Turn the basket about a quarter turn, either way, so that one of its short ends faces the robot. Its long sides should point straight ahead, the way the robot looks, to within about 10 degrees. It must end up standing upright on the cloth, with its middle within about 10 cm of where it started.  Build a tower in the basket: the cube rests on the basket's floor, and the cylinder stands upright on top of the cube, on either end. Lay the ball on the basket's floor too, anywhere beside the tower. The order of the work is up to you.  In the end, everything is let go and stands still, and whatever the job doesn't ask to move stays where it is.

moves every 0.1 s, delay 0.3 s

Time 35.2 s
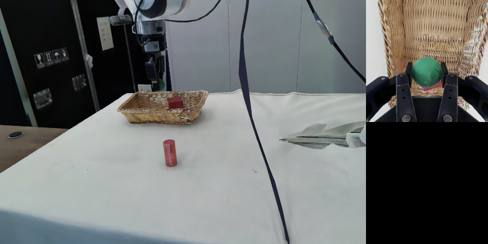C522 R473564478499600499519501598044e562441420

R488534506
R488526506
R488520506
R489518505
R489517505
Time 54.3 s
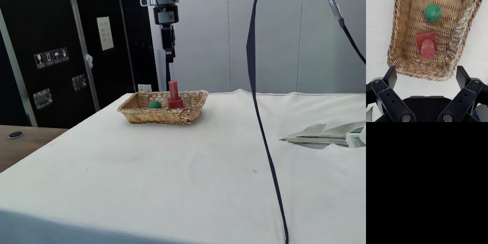C522 R487542477501600500502500600088e576428413

hold
hold
hold
hold
hold
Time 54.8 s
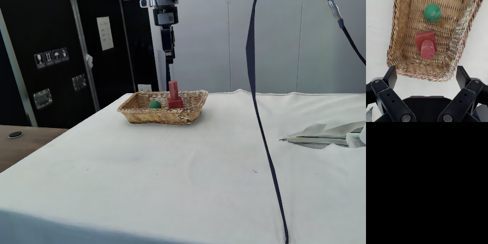C522 R487543477501600500502500600088e575429413

hold
hold
hold
hold
hold
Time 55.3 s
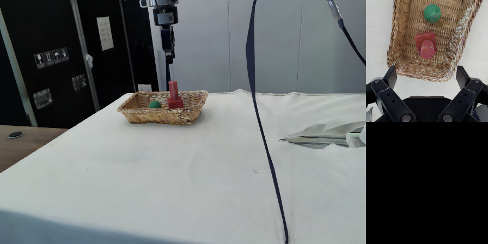C522 R487543477501600500502500600088e575429413

hold
hold
hold
hold
hold
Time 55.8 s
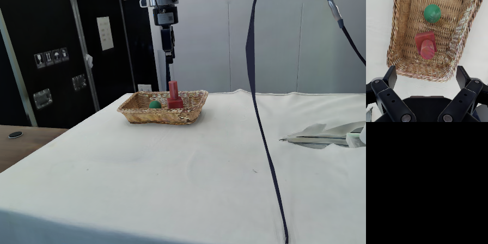C522 R487543477501600500502500600088e575429413

done
